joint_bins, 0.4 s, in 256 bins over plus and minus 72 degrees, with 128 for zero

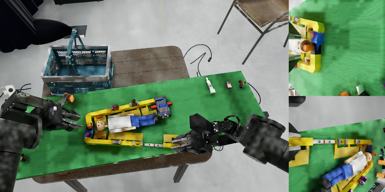R joints -26 -54 53 -103 -31 21 38, 413 -126 170, 17 75 -64, 97 -23 0, 16. L joints -34 29 -22 -73 166 -16 88, 535 213 226, 5 -64 -77, 100 8 0, 27. Camera 143 37 937, 54 -9 -84, -17 -99 0

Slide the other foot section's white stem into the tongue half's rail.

127 130 129 129 129 129 128 0 128 128 128 128 128 128 128 68
